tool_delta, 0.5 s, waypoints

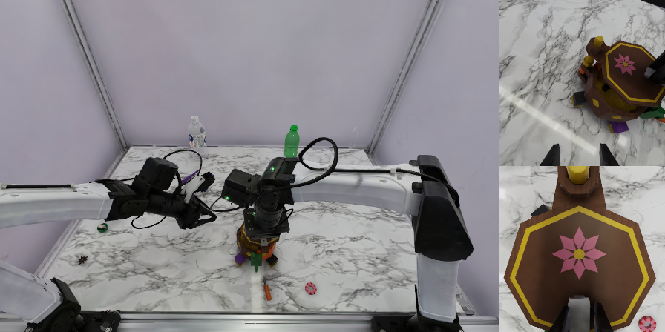R 42 537 369, -3 97 25, 99 0 11, 16. L -103 526 421, 74 62 26, 49 -25 -83, 34. Camera 659, 1 64 77, 100 -1 0

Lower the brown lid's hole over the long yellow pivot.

R496497518501501500484 L500500500500500500501
